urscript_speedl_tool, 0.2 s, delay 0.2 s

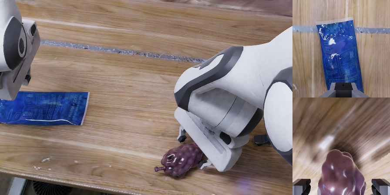R 120 845 425, -41 87 -28, 54 -1 -84, 78. L -317 747 585, 0 100 -1, 16 1 99, 0. Camera 884, 0 82 58, 100 0 0

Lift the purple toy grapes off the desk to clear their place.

speedl(in_tool([0.000, -0.001, -0.002, 0.01, 0.01, 0.01]), a=5) # right
rq_move(0) # right
speedl(in_tool([0.000, 0.000, 0.000, 0.00, 0.00, 0.00]), a=5) # left
rq_move(255) # left
